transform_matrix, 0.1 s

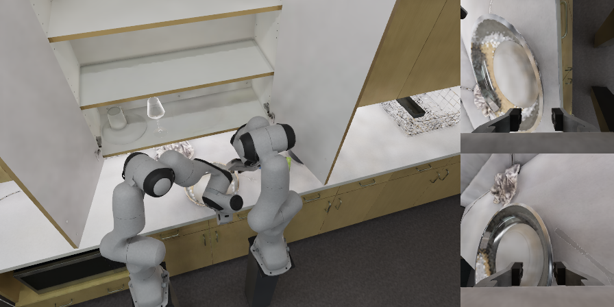R 421 -259 99, 17 54 -82, 12 -84 -53, 39. L 249 -94 96, 55 22 -81, -84 12 -53, 39. Camera -616 84 1541, 62 -18 -76, -28 -96 0
right matrix: 0.978 0.125 0.170 0.421 0.014 -0.841 0.540 -0.259 0.210 -0.526 -0.824 0.099; gripper: 0.039
left matrix: 0.019 -0.838 0.545 0.249 -0.968 0.120 0.218 -0.094 -0.249 -0.532 -0.809 0.096; gripper: 0.039

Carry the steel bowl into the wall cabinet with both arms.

right matrix: 0.974 0.109 0.197 0.420 -0.004 -0.866 0.500 -0.273 0.226 -0.488 -0.843 0.094; gripper: 0.041
left matrix: 0.002 -0.834 0.552 0.246 -0.975 0.121 0.187 -0.097 -0.223 -0.539 -0.813 0.091; gripper: 0.040
